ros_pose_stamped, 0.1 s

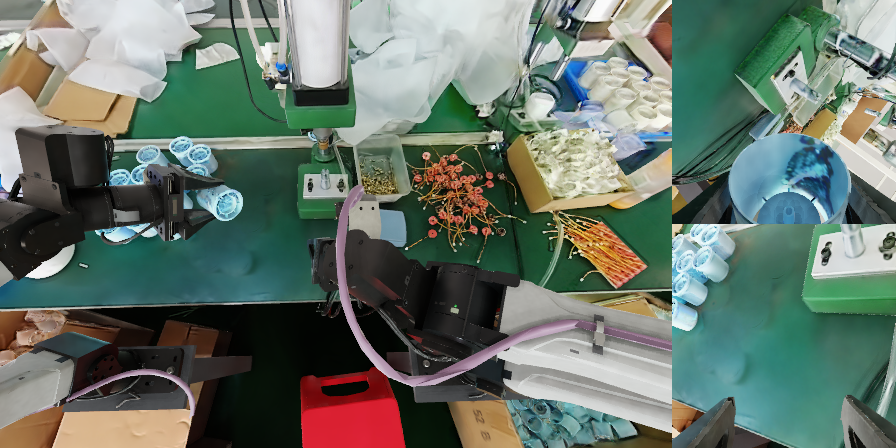R 183 -54 168, 62 47 -63, 22 -87 -44, 53. L 266 139 184, 42 -69 -59, 64 -23 73, 51. Camera 21 -61 604, 42 -2 -91, -2 -100 1
right_pose: {position: {x: 0.1832, y: -0.0542, z: 0.1684}, orientation: {x: -0.902, y: -0.023, z: -0.348, w: 0.253}}
right_gripper: {position: 0.0534}
left_pose: {position: {x: 0.2658, y: 0.1386, z: 0.1837}, orientation: {x: 0.783, y: 0.425, z: 0.024, w: 0.454}}
left_gripper: {position: 0.0511}

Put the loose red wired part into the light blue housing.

right_pose: {position: {x: 0.1809, y: -0.0958, z: 0.1685}, orientation: {x: -0.931, y: 0.018, z: -0.294, w: 0.214}}
right_gripper: {position: 0.0522}
left_pose: {position: {x: 0.2702, y: 0.1417, z: 0.1721}, orientation: {x: 0.808, y: 0.393, z: 0.113, w: 0.424}}
left_gripper: {position: 0.0400}
